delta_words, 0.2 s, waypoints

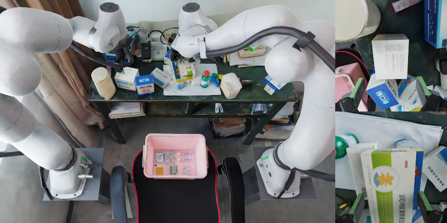R 84 973 758, 0 100 -1, -98 0 -18, 91. L -212 927 705, -1 100 -1, 24 1 97, 90. Camera 1083, 0 90 44, 100 1 0

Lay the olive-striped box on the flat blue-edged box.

R down 6 tipaway 0 L right 0 open 1
